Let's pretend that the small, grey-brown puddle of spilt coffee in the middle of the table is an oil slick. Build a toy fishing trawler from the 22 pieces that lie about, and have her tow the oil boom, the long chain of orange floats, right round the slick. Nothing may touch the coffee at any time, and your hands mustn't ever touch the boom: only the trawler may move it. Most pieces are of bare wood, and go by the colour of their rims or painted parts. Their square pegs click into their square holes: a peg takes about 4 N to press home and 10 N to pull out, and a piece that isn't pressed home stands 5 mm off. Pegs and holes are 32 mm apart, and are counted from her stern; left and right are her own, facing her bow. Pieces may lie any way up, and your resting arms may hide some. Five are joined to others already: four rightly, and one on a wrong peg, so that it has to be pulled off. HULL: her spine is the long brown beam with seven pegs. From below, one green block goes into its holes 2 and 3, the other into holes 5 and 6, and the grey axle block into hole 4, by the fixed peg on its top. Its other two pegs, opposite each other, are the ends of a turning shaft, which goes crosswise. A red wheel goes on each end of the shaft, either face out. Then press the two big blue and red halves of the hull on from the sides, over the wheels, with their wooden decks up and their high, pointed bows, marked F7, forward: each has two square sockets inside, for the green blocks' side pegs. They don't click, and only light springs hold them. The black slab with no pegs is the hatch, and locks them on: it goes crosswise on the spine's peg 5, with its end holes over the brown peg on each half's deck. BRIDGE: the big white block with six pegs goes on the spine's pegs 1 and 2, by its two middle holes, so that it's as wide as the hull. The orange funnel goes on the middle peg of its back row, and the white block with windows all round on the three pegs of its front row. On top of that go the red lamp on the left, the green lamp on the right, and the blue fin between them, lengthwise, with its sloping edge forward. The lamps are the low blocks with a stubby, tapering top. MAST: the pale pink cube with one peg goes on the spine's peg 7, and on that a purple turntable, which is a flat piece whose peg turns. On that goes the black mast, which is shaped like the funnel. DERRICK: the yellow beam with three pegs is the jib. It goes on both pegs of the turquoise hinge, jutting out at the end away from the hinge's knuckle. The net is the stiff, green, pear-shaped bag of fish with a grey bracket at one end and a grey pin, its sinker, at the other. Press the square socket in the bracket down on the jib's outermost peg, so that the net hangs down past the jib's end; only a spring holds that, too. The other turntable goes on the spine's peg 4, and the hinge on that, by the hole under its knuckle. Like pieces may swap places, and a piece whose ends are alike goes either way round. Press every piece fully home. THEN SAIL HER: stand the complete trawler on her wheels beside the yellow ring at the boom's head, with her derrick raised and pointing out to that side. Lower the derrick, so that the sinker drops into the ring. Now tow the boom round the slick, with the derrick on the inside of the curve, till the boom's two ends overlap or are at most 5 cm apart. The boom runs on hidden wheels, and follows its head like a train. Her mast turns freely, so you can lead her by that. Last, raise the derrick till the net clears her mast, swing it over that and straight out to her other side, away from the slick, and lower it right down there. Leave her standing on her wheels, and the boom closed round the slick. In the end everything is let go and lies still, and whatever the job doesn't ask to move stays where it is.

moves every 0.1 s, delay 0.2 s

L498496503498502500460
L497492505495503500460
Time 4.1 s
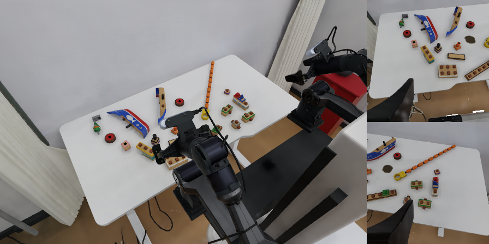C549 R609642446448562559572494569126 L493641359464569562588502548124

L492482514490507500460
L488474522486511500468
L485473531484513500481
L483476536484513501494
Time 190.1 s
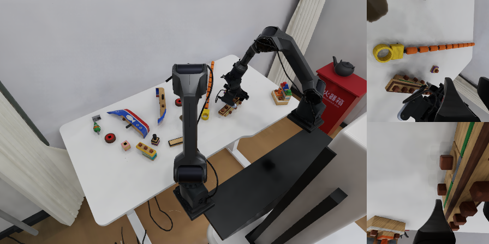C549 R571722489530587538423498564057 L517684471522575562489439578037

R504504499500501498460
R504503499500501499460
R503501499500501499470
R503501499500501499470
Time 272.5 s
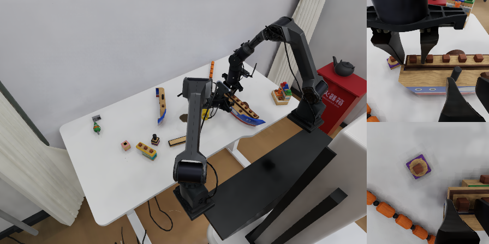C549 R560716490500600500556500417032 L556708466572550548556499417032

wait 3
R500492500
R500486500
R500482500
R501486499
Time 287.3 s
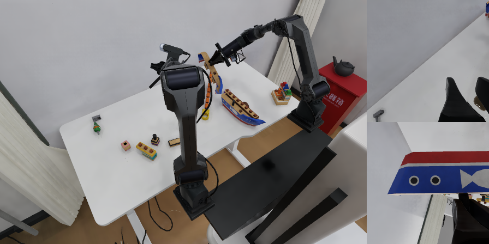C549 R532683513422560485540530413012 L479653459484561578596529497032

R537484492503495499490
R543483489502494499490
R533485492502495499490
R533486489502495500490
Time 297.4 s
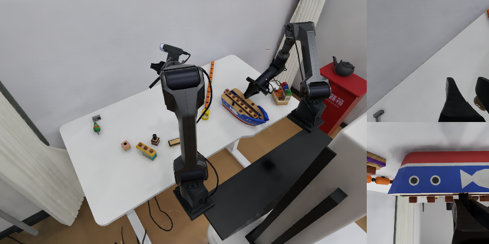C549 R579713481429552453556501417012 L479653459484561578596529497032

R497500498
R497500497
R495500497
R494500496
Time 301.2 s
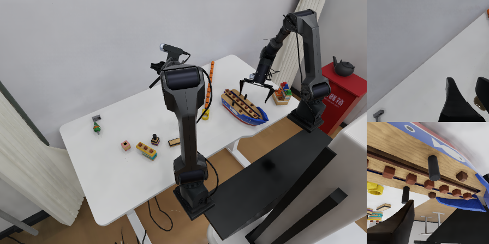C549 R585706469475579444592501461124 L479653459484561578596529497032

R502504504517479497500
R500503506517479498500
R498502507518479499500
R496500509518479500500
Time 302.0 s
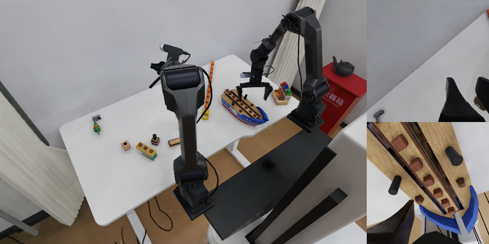C549 R585707468502594466600501508124 L479653459484561578596529497032

R484498510517478504500
R482497509517478506500
R480499508515480507500
R480501508513482507500
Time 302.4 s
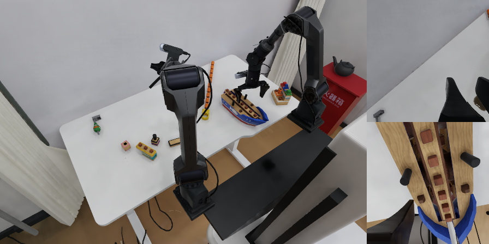C549 R581706469506598484594500535124 L479653459484561578596529497032

R482502507511485506500
R487504506509489505500
R491505506506493504500
R493507506504496503500
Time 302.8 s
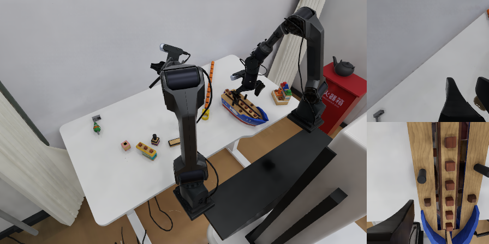C549 R577707470503600495586499551124 L479653459484561578596529497032

R494509505503497503500
R494510504503497502500
R494507504503497502500
R495504504503498502500
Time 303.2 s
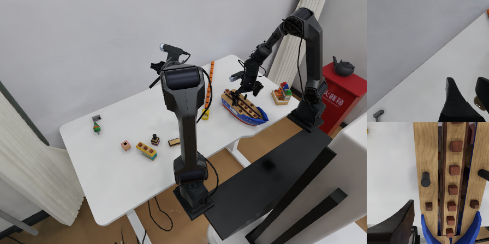C549 R576709470502600498584499554124 L479653459484561578596529497032

R496502504503499502500
R496502504502499503500
R496502504502499502500
R496502504502499502500
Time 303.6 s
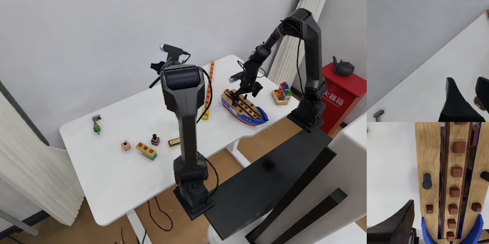C549 R575710470502600499583499555124 L479653459484561578596529497032

R497501503
R498500503
hold
hold
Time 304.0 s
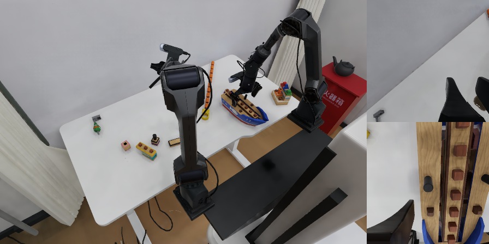C549 R575710471501600500583499556124 L479653459484561578596529497032

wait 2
R500507500
R499515501501499500500
R499520501
R499519501
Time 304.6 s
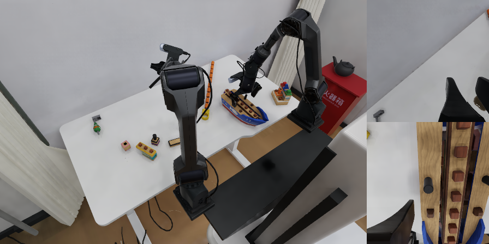C549 R575712471501600501583499556124 L479653459484561578596529497032

R499516501
R498513501
R498511501
R497509501
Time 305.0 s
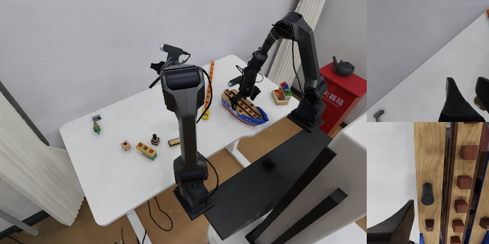C549 R575717471501600501582499557124 L479653459484561578596529497032

R497508502
R496508502
R496508503
R495505503
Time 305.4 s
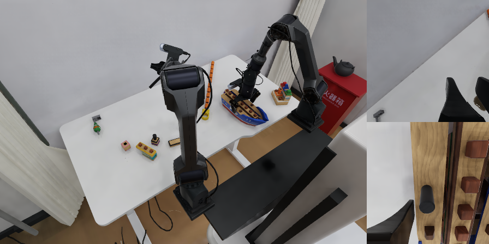C549 R575721471501600501582499557124 L479653459484561578596529497032

R495502503
R496500503
R496499503
R496499503501500501460
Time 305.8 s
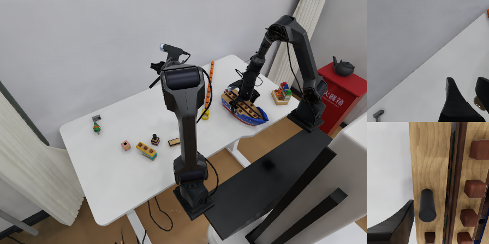C549 R575723471501600501582499557124 L479653459484561578596529497032

R497499502501500500460
R499499501501500500460
R500500500500500500460
R500499500500500500460
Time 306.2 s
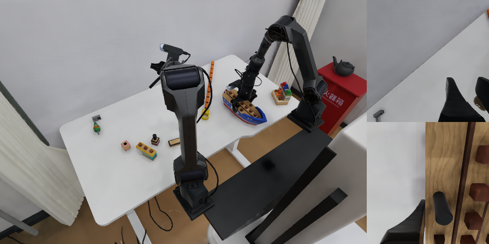C549 R574723471501600502582499557094 L479653459484561578596529497032

R500499500500500500460
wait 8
R500490500
R500481500
R491475497500507500490
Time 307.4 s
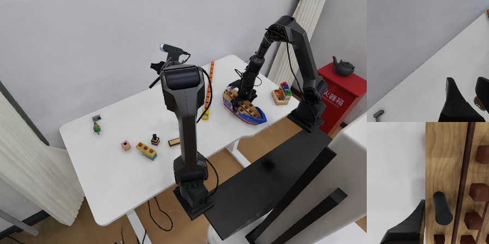C549 R574723471501600502582498557094 L479653459484561578596529497032

R483474492499515500490
R474483488498522500490
R468491487498526500490
R465496486499527501490
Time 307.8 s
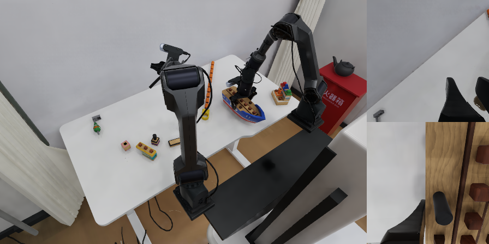C549 R571717470501600502586498551094 L479653459484561578596529497032

R466499484499528500490
R468501481499528500490
R469501480498527500490
R479501486499519499490
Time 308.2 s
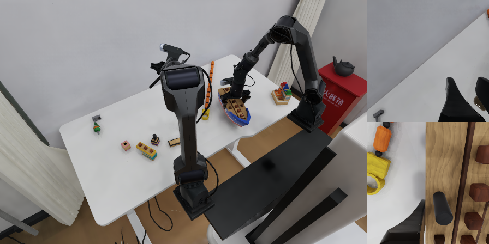C549 R560715465500600502597499524094 L479653459484561578596529497032

R482502487499517499490
R484503487499515499490
R485503488499515499490
R487502490499512500490
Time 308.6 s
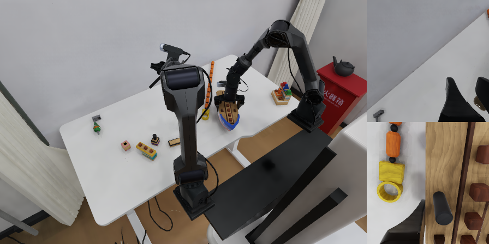C549 R552717460501600501600499503094 L479653459484561578596529497032

R491504494500508500490
R494507496500506500490
R495508497500504500490
R495508499500503500490
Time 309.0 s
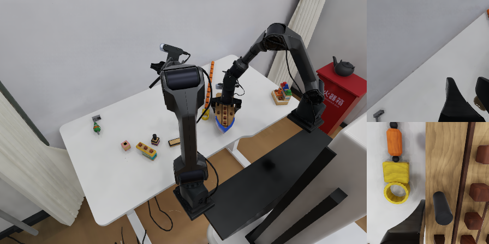C549 R549718457502600500600498491094 L479653459484561578596529497032

R493507500
R493505501
R494503501
R494502501
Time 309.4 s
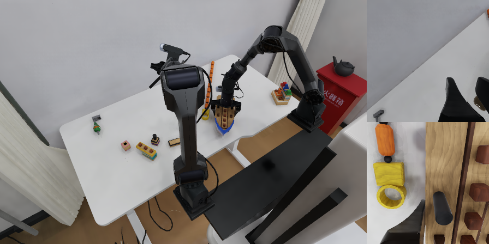C549 R550721456504600499599496488094 L479653459484561578596529497032

R494502501
R494501501
R494500501
R494499502
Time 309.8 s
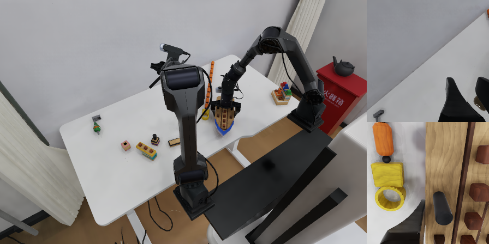C549 R550722455504600499599496488094 L479653459484561578596529497032

R494499502
R496499501
R498500501
hold
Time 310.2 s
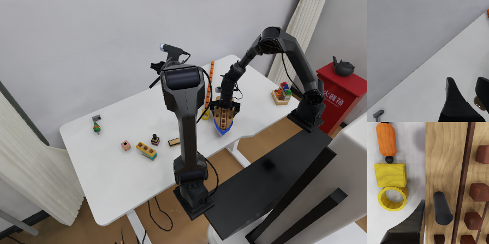C549 R548722456503600500599497487094 L479653459484561578596529497032

hold
hold
R500500500500500500522
R500500500500500500522
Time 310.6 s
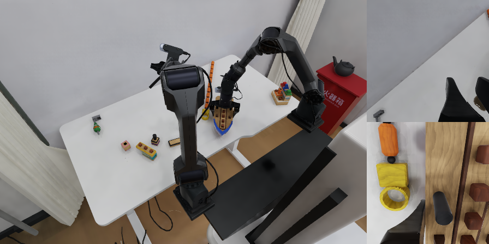C549 R548723456503600500599497487094 L479653459484561578596529497032

R500500500500500500518
hold
R502501499
R502501499
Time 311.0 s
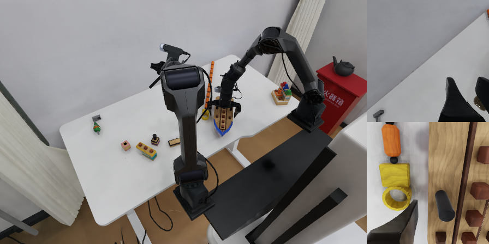C549 R547722456502600500599498487114 L479653459484561578596529497032

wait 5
R501492500 L499508498498499499540
R501483500 L499517497495497497540
R503470501 L498528494492495495540
R506462502500499499500 L498539491489494494540
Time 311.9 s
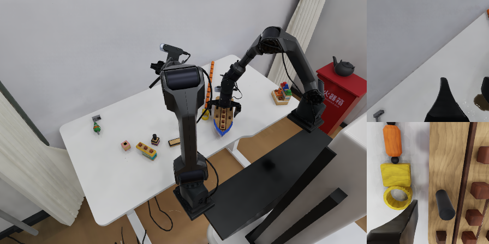C549 R547721456501600500599499487114 L479653459484561578596529497057

R509458503 L499544489488493493527
R508471502 L500533490490495495510
R512472503499497498500 L501534487490495495500
R517469507499496499500 L501538485488494494500
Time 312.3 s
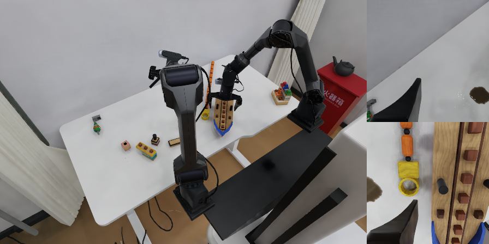C549 R546709457499600502599501488114 L479662457483568571597523501106

R519463510500495500500 L502545482486493493500
R516472508499497499500 L502539484488494495500
R519474508500496499500 L503538482488495495500
R523472509500495500500 L504539480488494494500
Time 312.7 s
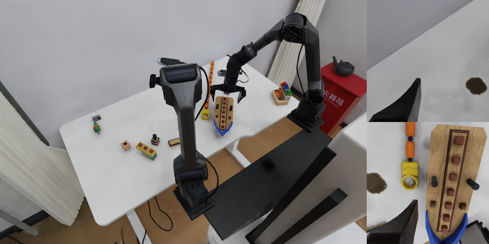C549 R549698460497600503600503494114 L479672454483576563598518505107

R526467511500494500500 L504544477486493493500
R521475508500495500500 L504536480488494495500
R523475506500495499500 L505535478487495495500
R527474505500494500500 L506536476487494494500
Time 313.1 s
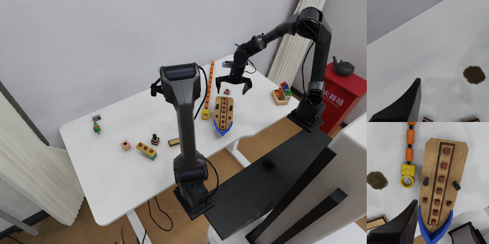C549 R554689463495600505600505499114 L479680451484582555599513509107

R531469507501493500500 L507541473485493493500
R524477505500494500500 L506534477488495495500
R525478502500494500500 L507533475487495495500
R529477501501493500500 L508533473487495495500
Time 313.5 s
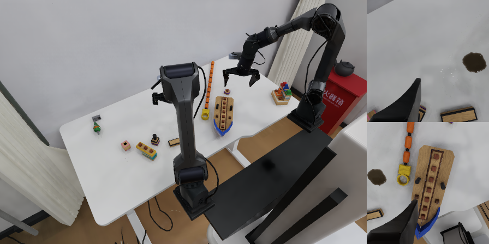C549 R561678466493599507599507507114 L481690445486589543598508515107

R535473501501492500500 L510537469485493494500
R527480500501494499500 L508531473487495495500
R528481497501494499500 L509530472487495494500
R532480495501493500500 L510531469486494494500
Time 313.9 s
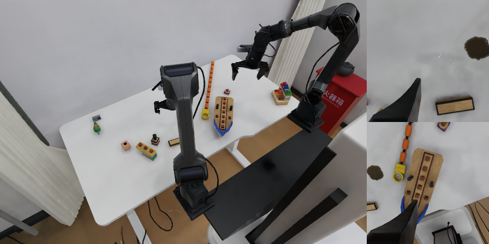C549 R570670468490599510598508516114 L483699439488594532598505520107

R536478495502492500500 L511533467485493494500
R527484495501493499500 L509527471487495495500
R519490494500495499500 L510524472488495495500
R515494495499497499500 L510522473489495495500
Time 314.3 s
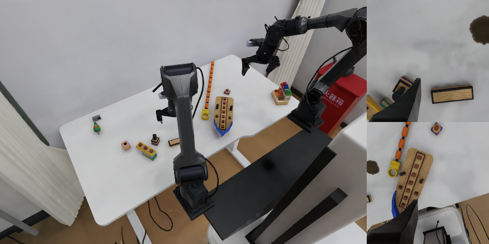C549 R579663468488598513597509524114 L485706433492597521597503525107

R513495495499497499500 L510522473489496495500
R511496495 L509520474489496496500
R510497495499498500500 L508517476490497497500
R507499496 L506513480492498498500
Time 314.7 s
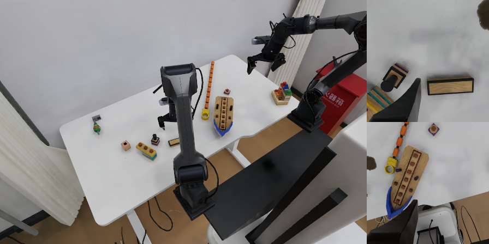C549 R583660467488598514596508528114 L488711429495599514595500530107

R505500497 L506511482493498498500
R503500497 L506511482493498497500
R502500497 L506512481493497497500
R502500497 L506512480492498497500
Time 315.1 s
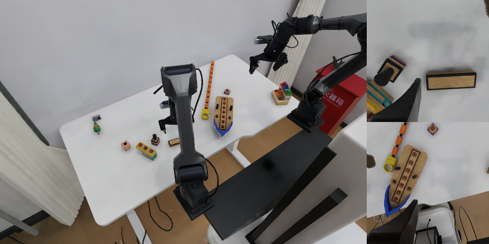C549 R585659467487598515595508530114 L489714426497600509595500532107

R502501497 L506512480492498498500
R502501498 L505510482493499498500
L504508485494499498500
L503507486495499499500
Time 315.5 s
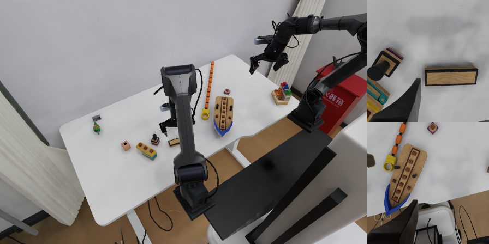C549 R585659466487598514595508529114 L490716424499600505594499534107

L503506487496500499500
L502506488496500499500
L502506488496500499500
L502504490497500499500
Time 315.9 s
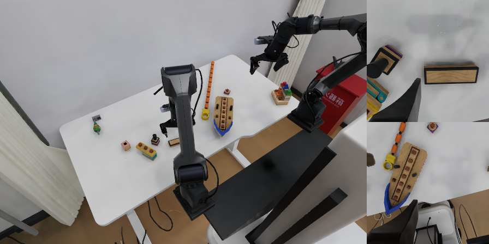C549 R585659466487598513595508529114 L490716423499600504594499535107

L501503493
L500501496
hold
hold
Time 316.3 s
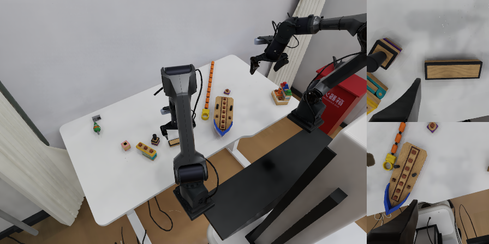C549 R585659466487598513595508529114 L491717420500600501594499535107

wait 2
L499507500
L499514500
L499520500
L499520503
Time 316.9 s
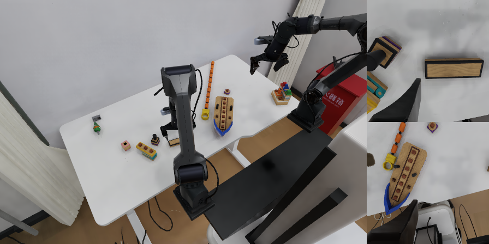C549 R585659466487598513595508529114 L491719419500600500594500535107

L498517506
L498513508502500501500
L497510509
L497508511503500501500
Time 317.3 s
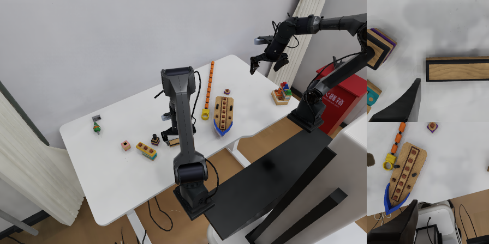C549 R585659466487598513595508529114 L492725416501600497594500535107

L497507511504500501500
L497507511504500501500
L497507512504500501500
L497505512504500501500
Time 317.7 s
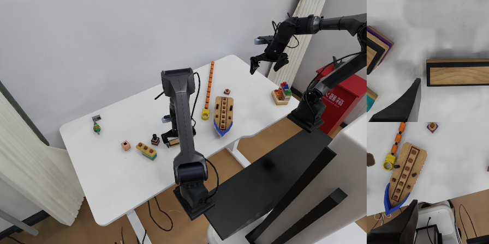C549 R585659466487598513595508529114 L492728416501600496594500535107

L497502512504500501500
L497500512504500501500
L497499512504500501500
L497499511504500501460
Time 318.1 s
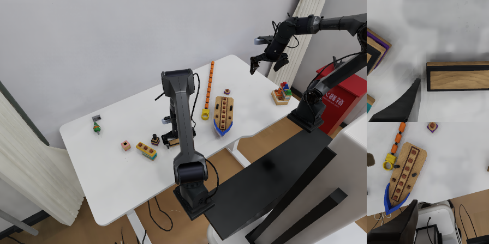C549 R585659466487598513595508529114 L492730416501600496594501535107

L497499511504500501460
L498499509503500501460
L499499506502500500460
L500499503501500500460
